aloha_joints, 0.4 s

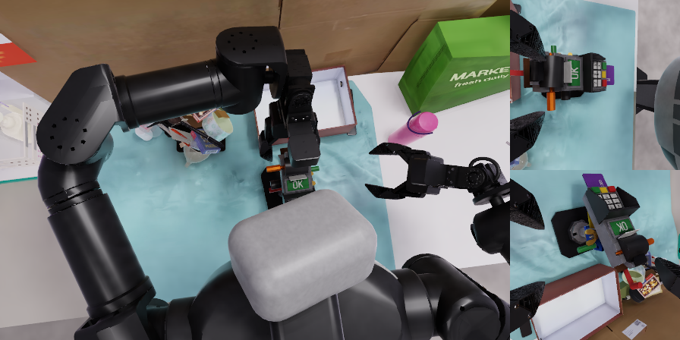R joints 64 -49 -53 -153 -19 27 59, 248 -242 241, 28 58 -77, 96 -24 17, 69. L joints -107 17 -103 -99 28 -12 -85, 287 -47 307, -36 2 -93, 0 100 2, 67. Camera 139 44 1116, 16 -2 -99, -12 -99 0
[-1.863, 0.300, -1.799, -1.725, 0.497, -0.208, -1.476, 0.73, 1.111, -0.862, -0.928, -2.679, -0.328, 0.474, 1.030, 0.75]

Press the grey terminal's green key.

[-1.882, 0.341, -1.792, -1.737, 0.510, -0.228, -1.498, 0.74, 1.111, -0.862, -0.928, -2.679, -0.328, 0.474, 1.030, 0.76]
